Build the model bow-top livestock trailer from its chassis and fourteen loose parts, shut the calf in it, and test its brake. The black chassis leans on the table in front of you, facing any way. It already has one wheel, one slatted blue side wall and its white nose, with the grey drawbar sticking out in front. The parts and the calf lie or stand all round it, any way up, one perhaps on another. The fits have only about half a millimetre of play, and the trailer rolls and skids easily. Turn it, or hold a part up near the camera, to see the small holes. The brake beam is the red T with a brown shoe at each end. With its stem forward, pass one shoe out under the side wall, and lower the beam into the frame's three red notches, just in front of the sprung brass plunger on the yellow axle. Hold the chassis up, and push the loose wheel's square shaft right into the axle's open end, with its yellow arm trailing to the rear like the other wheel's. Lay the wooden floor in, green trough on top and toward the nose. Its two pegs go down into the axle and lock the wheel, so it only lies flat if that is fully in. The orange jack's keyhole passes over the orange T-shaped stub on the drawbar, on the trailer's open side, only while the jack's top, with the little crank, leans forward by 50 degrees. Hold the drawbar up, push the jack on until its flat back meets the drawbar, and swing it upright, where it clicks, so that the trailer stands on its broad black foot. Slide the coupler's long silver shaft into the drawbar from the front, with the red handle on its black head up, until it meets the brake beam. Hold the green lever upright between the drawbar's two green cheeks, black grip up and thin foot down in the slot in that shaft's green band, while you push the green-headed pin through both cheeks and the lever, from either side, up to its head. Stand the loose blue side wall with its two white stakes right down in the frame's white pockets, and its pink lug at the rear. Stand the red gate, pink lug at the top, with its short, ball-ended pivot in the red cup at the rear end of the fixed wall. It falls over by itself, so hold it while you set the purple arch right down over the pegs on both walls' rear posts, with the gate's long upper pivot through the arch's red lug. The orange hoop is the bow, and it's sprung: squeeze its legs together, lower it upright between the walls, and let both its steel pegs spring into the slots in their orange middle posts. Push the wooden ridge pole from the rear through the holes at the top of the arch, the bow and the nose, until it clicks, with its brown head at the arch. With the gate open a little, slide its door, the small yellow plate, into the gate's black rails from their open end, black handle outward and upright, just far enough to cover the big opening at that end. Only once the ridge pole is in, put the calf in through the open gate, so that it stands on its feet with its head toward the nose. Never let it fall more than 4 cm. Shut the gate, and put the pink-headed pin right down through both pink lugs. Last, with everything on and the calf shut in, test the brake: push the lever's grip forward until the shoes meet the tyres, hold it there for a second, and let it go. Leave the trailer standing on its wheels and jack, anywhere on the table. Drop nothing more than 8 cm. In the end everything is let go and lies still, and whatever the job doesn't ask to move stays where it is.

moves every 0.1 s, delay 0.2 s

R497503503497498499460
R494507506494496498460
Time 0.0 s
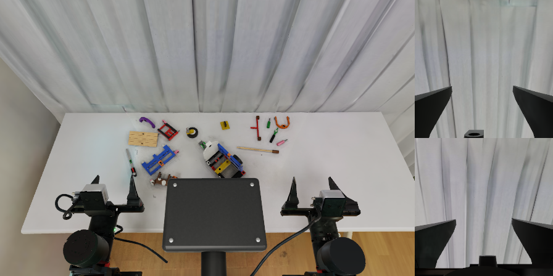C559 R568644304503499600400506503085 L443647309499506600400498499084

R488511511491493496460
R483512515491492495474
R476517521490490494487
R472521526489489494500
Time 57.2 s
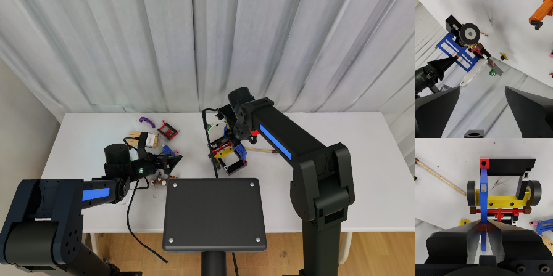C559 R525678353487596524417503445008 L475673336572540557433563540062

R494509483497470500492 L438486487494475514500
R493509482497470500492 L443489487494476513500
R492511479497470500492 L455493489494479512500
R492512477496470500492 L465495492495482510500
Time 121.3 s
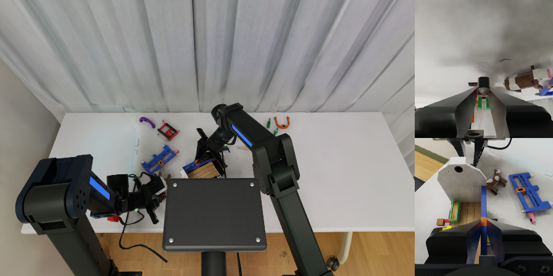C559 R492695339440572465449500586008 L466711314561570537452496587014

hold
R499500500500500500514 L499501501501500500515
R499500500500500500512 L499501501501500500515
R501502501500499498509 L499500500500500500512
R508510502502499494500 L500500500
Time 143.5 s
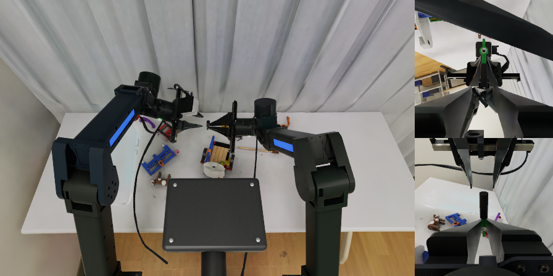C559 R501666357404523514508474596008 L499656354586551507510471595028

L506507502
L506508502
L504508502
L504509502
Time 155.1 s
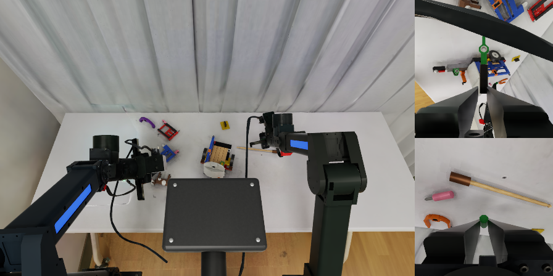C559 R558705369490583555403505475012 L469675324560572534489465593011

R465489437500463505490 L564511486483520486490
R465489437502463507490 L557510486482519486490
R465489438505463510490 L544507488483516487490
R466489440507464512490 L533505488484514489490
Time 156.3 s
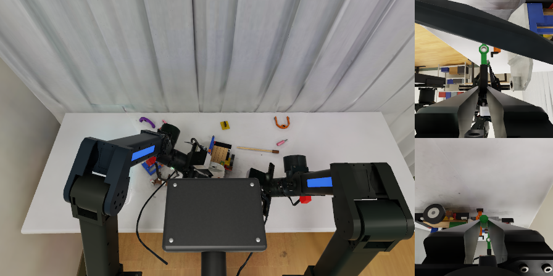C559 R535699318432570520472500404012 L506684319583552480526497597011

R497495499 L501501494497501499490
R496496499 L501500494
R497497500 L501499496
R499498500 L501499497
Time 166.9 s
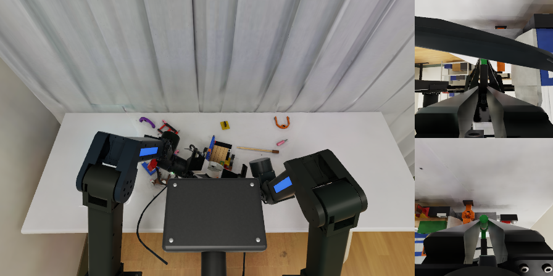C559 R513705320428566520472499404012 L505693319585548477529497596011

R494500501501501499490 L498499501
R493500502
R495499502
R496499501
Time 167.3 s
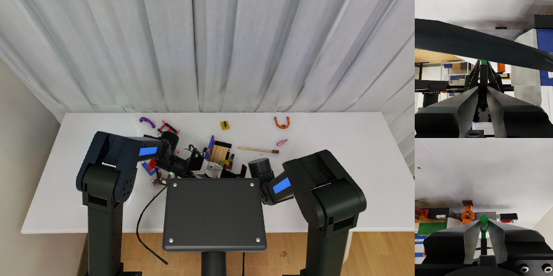C559 R513705320428566521471499404012 L505693319585548477528497596011

R496500501
R497500501
R497500500
hold
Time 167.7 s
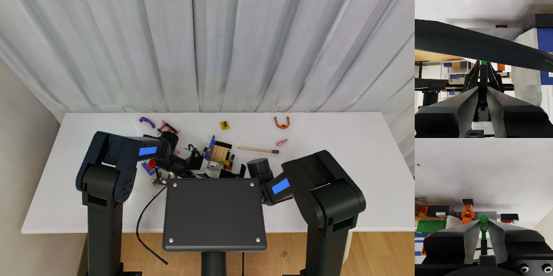C559 R512705320428566522471500404012 L505692319585547476528497596011

hold
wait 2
R497500501
R494500501499501501490
R492500502
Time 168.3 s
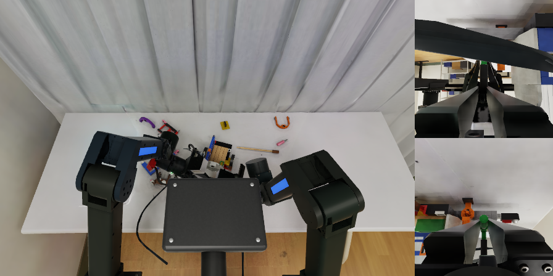C559 R511705320428566522471500404012 L505692319585547476528497596011

R492500503
R492500502499500501490
R491500503
R491499503
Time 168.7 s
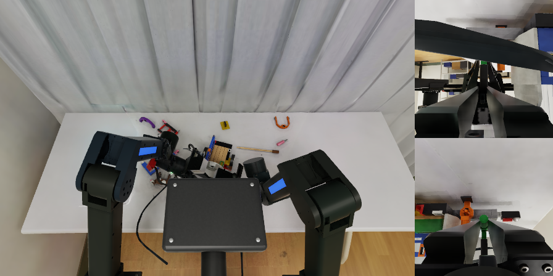C559 R509705321428566522469498405012 L505692319585547476528497596011

R492499503
R493499502 L501501498
R493499502 L501501498
R493499502 L501501498
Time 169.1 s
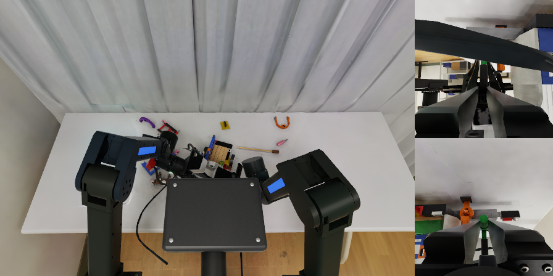C559 R509705321428566522468497405012 L504692319585547477528497596010

R493498502 L501501498
R494499502 L501501498
R494499502 L501501498
R493498502 L501501498
R494499502 L501501498
R494499502 L501501498
R493498502 L501501498
R493498502 L501501498
R494499502 L501501498
R492499502 L501501498
R490499503502499500490 L501501498
R489499504 L501501498
R489499504503500500490 L502501498
R488499504 L503501497
R488499504503500499490 L503501497
R489499504503499499490 L503501497
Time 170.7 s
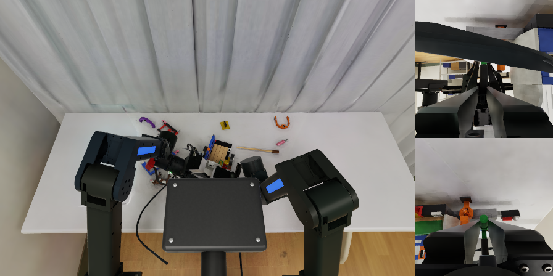C559 R508705322429566522467496406012 L504692319585547477527496596010

R490499503503499500490 L503501497
R491499503503498500490 L504501496
R491499503503498500490 L504501496
R491499502503498500490 L504501496
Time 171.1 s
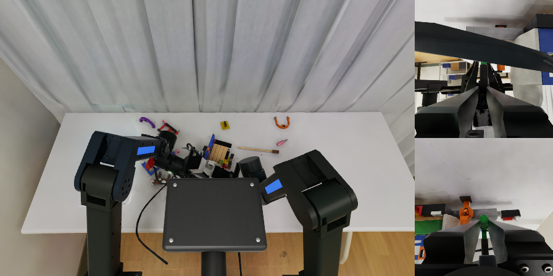C559 R507705322429567523466497406012 L504692320585547478527496596010

R491499502503498500490 L504501496
R491499502503498500490 L504501496
R491499502503498500490 L504501496
R491499502503498500490 L504501496
R491499502503498500490 L504501496
R491499502503498500490 L504501495
R491499502503498500490 L504501496
R491499502503498500490 L504501496
R494499502502499500490 L504501496
R496499501 L504501496
R495499501501499500514 L504501495
R495500501501499500509 L504501495
R496500500501499500505 L503501496
R500497502 L498501499
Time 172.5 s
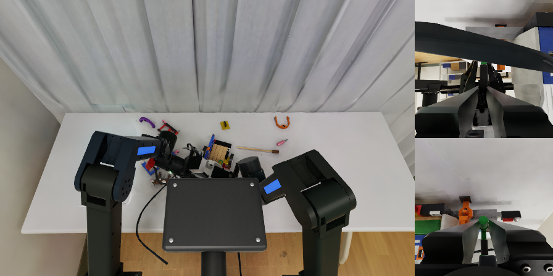C559 R506706322430568523466497406018 L505692319585547477528496596010

R499497502 L498501499
R499497502 L498501499
R499497502 L498501500
R499497501
R499497501 L498501499
R499498501
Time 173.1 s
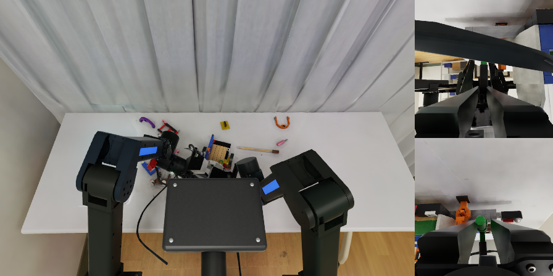C559 R506706322430568523467497406020 L505692319585547477529496596010

R504493500 L498501498504500499490
R509489498 L497501496509500498490
R515486496501502499500 L498501497508500499516
R518485495501503498500 L499501500504500500516
R525480498502508496500 L500500503502500500512
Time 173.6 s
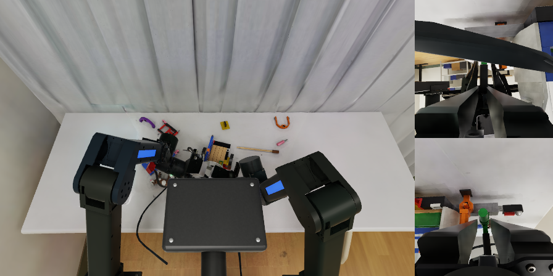C559 R507702322429566524467498406020 L505692317586546479529491595012

R532478500503513494500 L500496507503499498500
R546474503504518492500 L495494507503499498500
R557471504504521492500 L491491508503499498500
R564469504503521492500 L488489508
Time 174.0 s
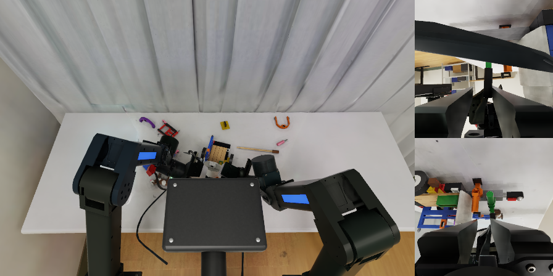C559 R516691322432564535458505409020 L505694316585548478529491595025

R567470503502521492500 L487488507
R569473502501520491500 L490485507503501502500
R569476500501520491500 L493481508503502506500
R566479501501520491500 L497477511504502513500
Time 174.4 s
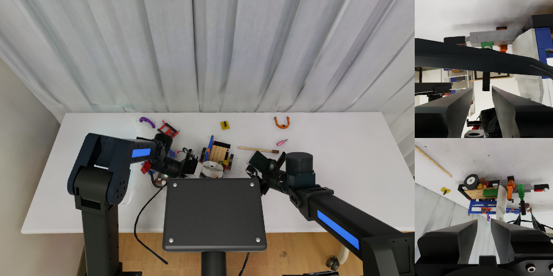C559 R538675326448563557437516424020 L500691317585548479529491595025

R562481501501520492500 L498476513504502519500
R551488500501518492500 L498474520506502526500
R542492500501516493500 L497473526506501531500
R532498499500514494500 L496480527508499531500
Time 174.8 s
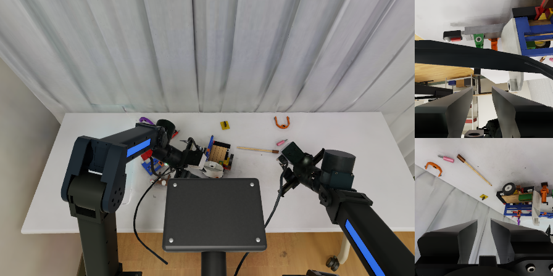C559 R561665328468563571423526442020 L499684322573565479534493594025

R528500499500513495500 L495490525508497530500
R521502500500511496500 L494502519507497524500
R517505499499510497500 L495505514507497519500
R511504499499508498500 L497506511507497513500
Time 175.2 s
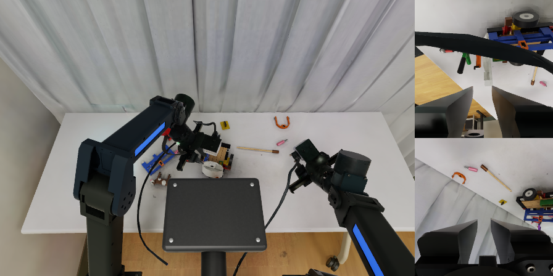C559 R571662328482562577417532454020 L498678332543589486537498593025

R508504498498505498500 L499506509506498509500
R506503498498504498500 L500503508504498504500
R505503498498503498500 L501500507503499501500
R505503498498503499500 L502498506
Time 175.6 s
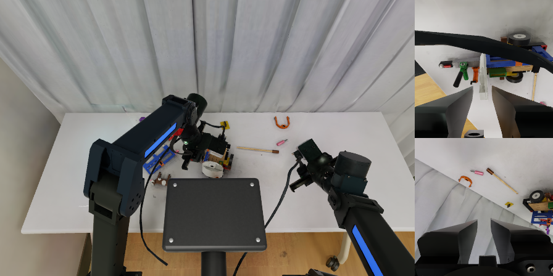C559 R573663328487561578415533459020 L497681334526596491535499594025

R505503498498503499500 L502498505
R504502498 L502498505
R503502498 L502497505
R502501499 L502498504
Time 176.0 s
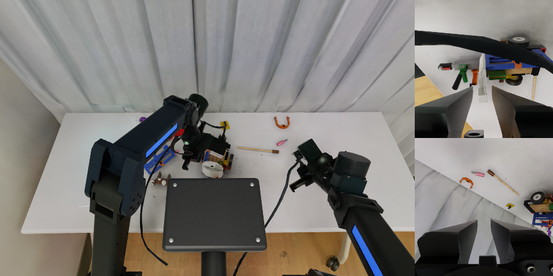C559 R574663328488562577415534460020 L497681335524597492535499594025

L501499502
hold
hold
hold
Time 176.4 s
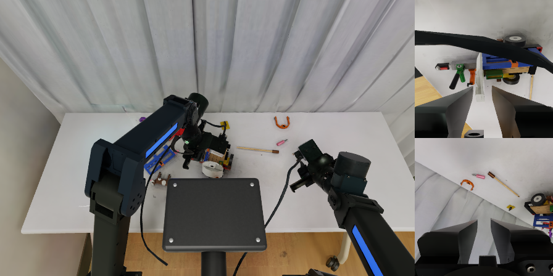C559 R574664328489563577415534461020 L497681336525597494535497594025

hold
hold
L502507499499498500500
L503514498498496500500
L503511498499497500500
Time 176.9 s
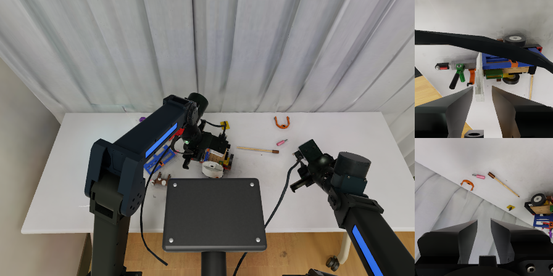C559 R574664328489563577415534461020 L497681336525597494534497594025

L504511498499498501500
L505511498499498501500
L504513498
L502509498
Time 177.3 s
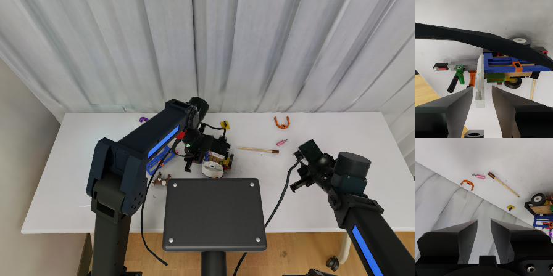C559 R574664328489563577414534461020 L498685335525596493531499595025

L502507499
L503507500
L503509500
L502509499
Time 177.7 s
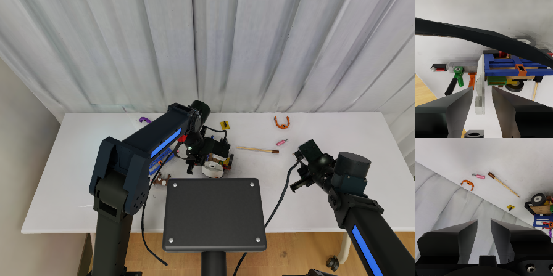C559 R574664328489563577414534461020 L499688334525596493529500596025

L502508499
L502505500500499501474
L501503500500499501474
L501502500500500501488
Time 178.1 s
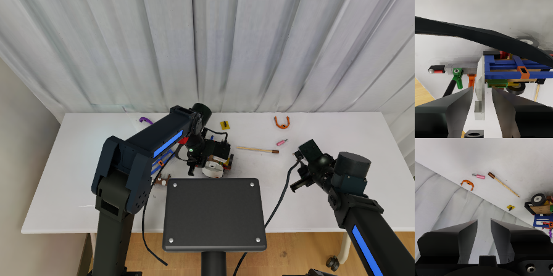C559 R574664328489563577414534461020 L499691334525596493529500596019

hold
hold
hold
hold
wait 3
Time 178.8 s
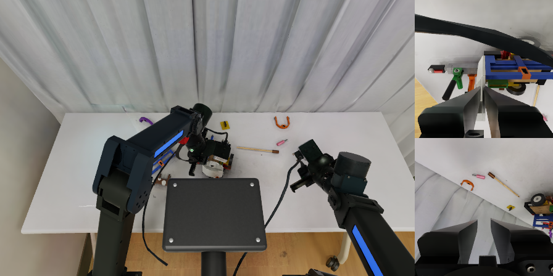C559 R574664328489563577414534461020 L500691334525597492528500596004

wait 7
L499495500
L499488499
L498482499500503500496
L497477498500506499496
L494475497500514498496
L494473498501520495496
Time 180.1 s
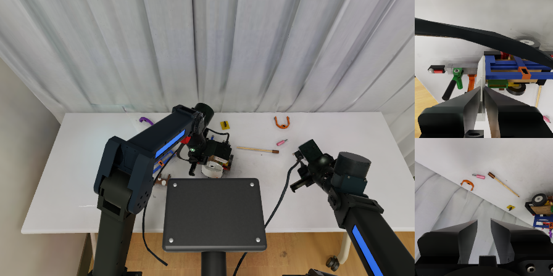C559 R574664328489563577414534461020 L499690333521597491531502595004

L491473496501524494496
L489474495500526493496
L486476493500528493496
L485478492500528493496
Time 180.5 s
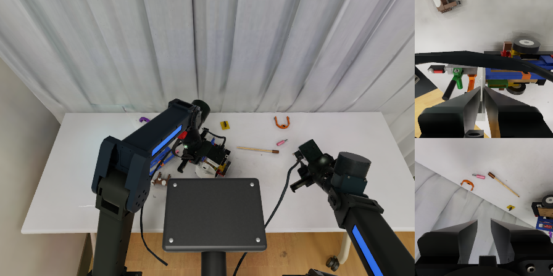C559 R574664328489563577414534461020 L493686331515598485553505585004

L484483491500528494496
L484486490500528494496
L486491490499527494496
L488494490499527494496
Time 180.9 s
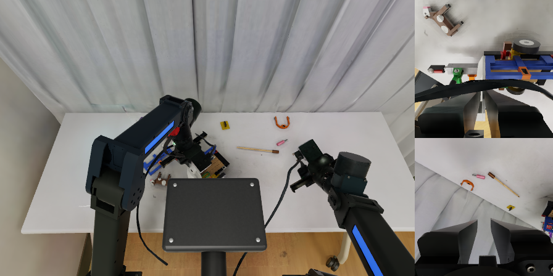C559 R574664328489563577414534461020 L484685329510597479579505561004

L492495492499523494496
L496495494499519494496
L500496496499512494496
L503499497499507494496
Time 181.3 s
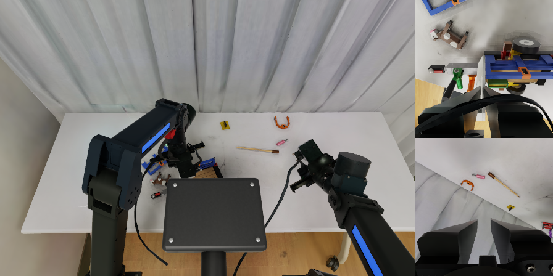C559 R574664328489563577414534461020 L478687327503597476594505533004

L503500496499503495496
L504500496498501495496
L503496497499500496496
L501495496
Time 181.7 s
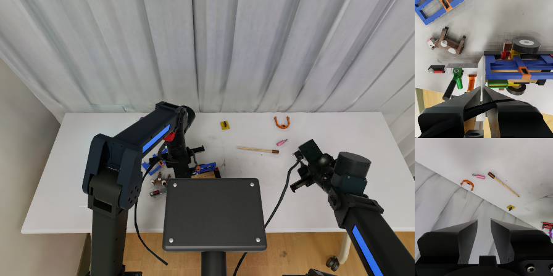C559 R574664328489563577414534461020 L477690327503597476597502524004

L500494496
L498493496
L498493496
L498493495
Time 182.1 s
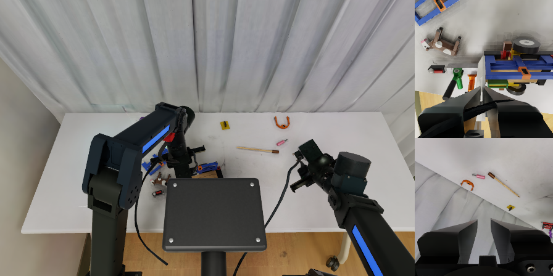C559 R574664328489563577414534461020 L478691327506597477597500524004

L498494495
L499495496
L501495498
L503495500
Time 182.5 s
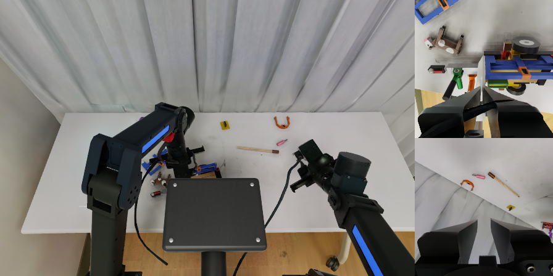C559 R574664328489563577414534461020 L477690326504597476597502524004

L504496501
L504497501
L504499500
L503499500
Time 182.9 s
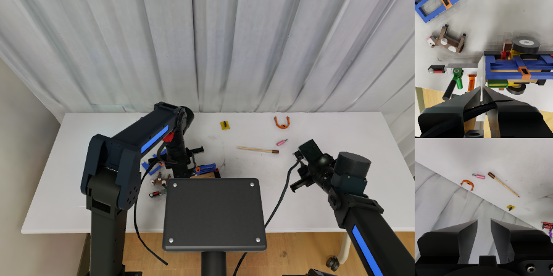C559 R574664328489563577414534461020 L477690326504597475597502524004

L502499500
hold
hold
hold
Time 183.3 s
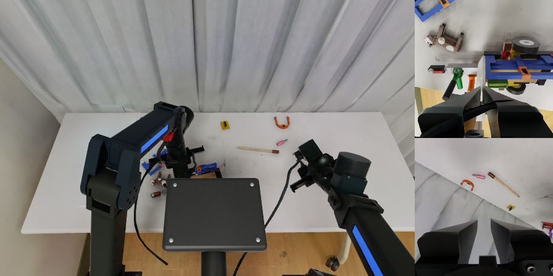C559 R574664328489563577414534461020 L478689326506597475597500524004

hold
L501502501
L500504501
L500505501
L500506501
L500505500
L500505500
L500505499
L500504500
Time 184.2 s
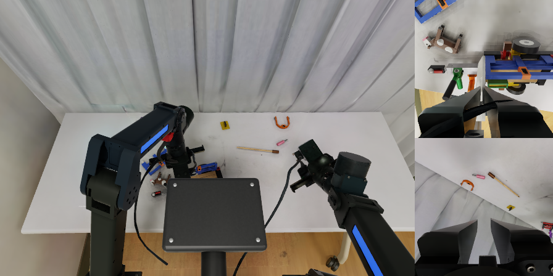C559 R574664328489563577414534461020 L478690326506597476597500524004

L500504500
L500504499
L499503499
hold
hold
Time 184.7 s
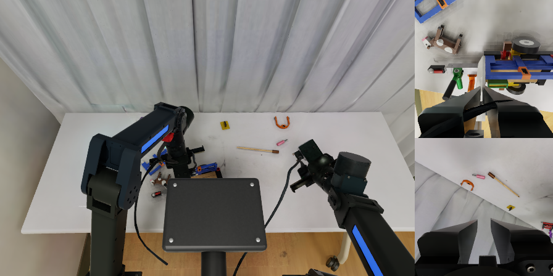C559 R574664328489563577414534461020 L478690326506597476597500524004

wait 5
L500500500500500500514
L500500500500500500512
L499501501500500501508
L495503503501500503500
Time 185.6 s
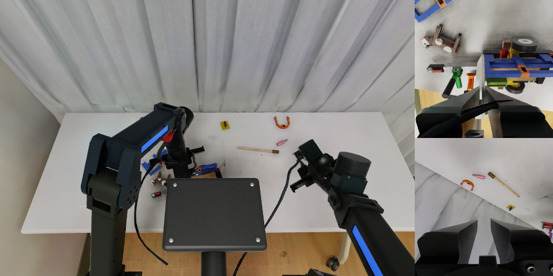C559 R574664328489563577414534461020 L479690326508596475597498525011

L495503502502500503500
L496503501
L498502502
L500500502
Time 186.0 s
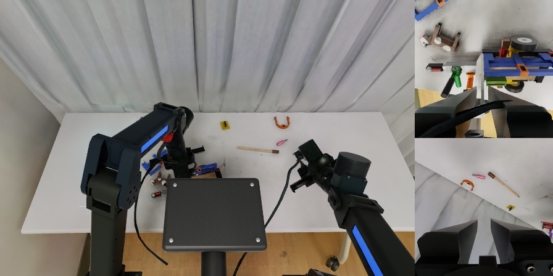C559 R574664328489563577414534461020 L478691326507597475597499524015

L500493503
L499486504
L498480504499497501500
L496479502498495501500
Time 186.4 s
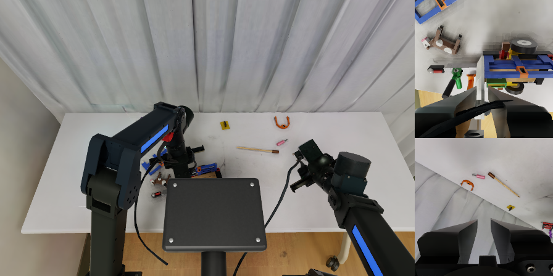C559 R574664328489563577414534461020 L478689327507597476597499525015

L494485502497483503514
L493492501497471505514
L492497504496462506508
L492499506496457507500
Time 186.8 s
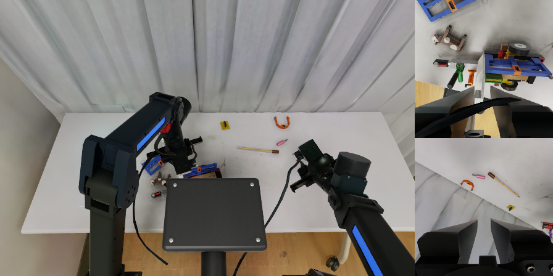C559 R574664328489563577414534461020 L477683329508597477593502537024

L490501508496455506500
L490505508495454506500
L489507511495454506500
L489508513495454506500
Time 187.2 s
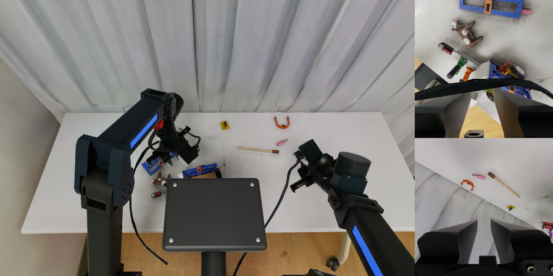C559 R574664328489563577414534461020 L473682331510597478561512578029

L488509513495454505500
L487510514495453505500
L487511515495453505500
L487512516494454505500
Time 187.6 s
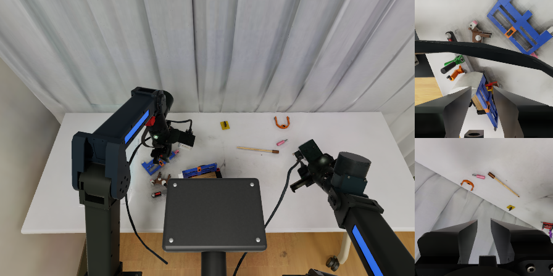C559 R574664328489563577414534461020 L469684336513597479507520598029

L487514516494454504500
L486514515494454504500
L486515516494454504500
L487515517494454504500
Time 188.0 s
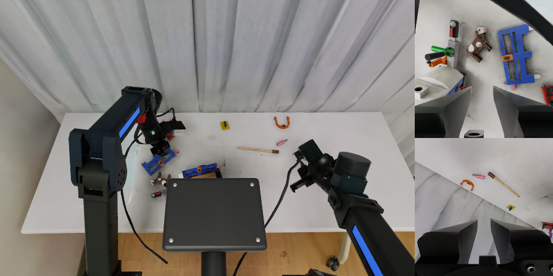C559 R574664328489563577414534461020 L463688342517597481451525584029

L488517516494454504500
L488517516494454504500
L488517516493454504500
L488517515493454504500
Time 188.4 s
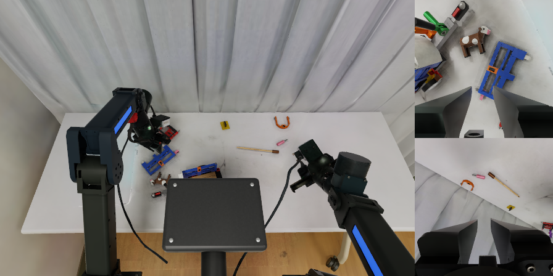C559 R574664328489563577414534461020 L457693348520597483412525541029

L490517513493455503500
L491517513493455503500
L493515512494460503500
L494514509494465503500
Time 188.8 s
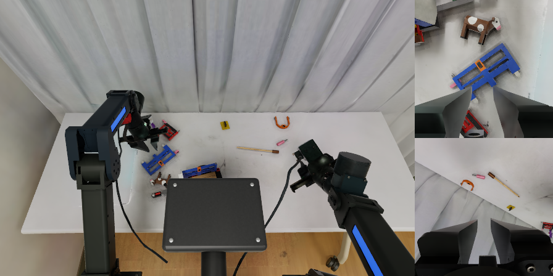C559 R574664328489563577414534461020 L452699353523596486403521485029

L497511507496473502500
L498510506497479501500
L498509505498485501500
L498508504498488501500
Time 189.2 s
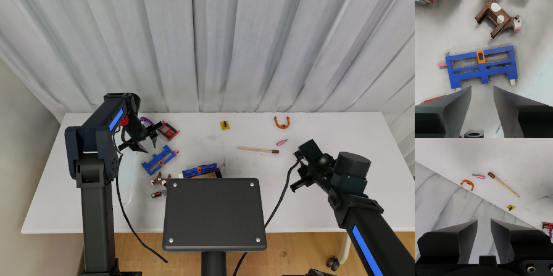C559 R574664328489563577414534461020 L449703356525596488417515447029

L498506503499493501500
L499505502500497500500
L499504502
L499504502
